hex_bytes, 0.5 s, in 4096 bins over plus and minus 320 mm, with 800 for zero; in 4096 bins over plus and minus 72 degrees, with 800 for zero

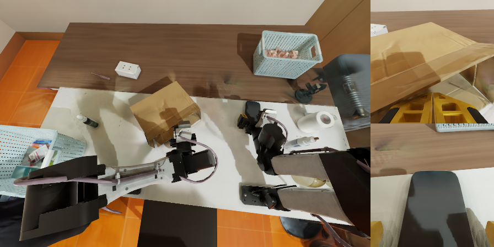R 307 579 222, 16 43 89, 98 1 -19, 94. L -35 510 168, -12 24 96, 99 5 11, 0. Camera 611, -3 95 32, 100 4 0

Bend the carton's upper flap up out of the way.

7EC7FE81180A81580800086B7DC8267FA810799FFF
